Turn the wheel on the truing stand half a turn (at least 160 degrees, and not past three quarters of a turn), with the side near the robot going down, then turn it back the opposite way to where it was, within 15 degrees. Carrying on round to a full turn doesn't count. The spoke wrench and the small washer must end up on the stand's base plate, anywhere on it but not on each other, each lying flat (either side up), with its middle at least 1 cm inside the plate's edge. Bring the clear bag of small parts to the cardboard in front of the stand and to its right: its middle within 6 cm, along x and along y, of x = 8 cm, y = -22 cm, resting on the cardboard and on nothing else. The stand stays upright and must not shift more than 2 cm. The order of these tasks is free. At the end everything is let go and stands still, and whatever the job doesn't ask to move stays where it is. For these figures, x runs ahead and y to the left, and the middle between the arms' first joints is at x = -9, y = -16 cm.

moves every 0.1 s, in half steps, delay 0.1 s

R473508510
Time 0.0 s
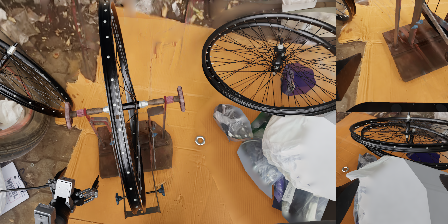C569 R629704307464558573590501544102e618665170 L436743299518558579597501477102e431661157

R447516521
R447512519
R447510521502496500500
R440516525e504500504
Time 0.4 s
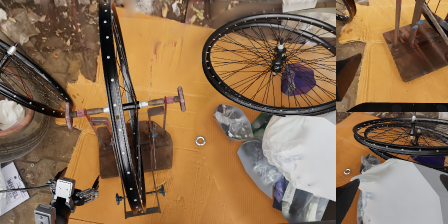C569 R621707311464558573590501544102e617666170 L436743299518558579597501477102e431661157

R426518528e506502504
R449512515
R449510515500496500474
R443514523502498498474
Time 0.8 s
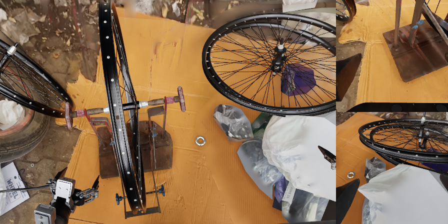C569 R610710315464559573590500545096e618667171 L436743299518558579597501477102e431661157

R426516528502496498480
R451510517502498500495e511500511
R451508519502498500490e515498511
R441518521500498500491
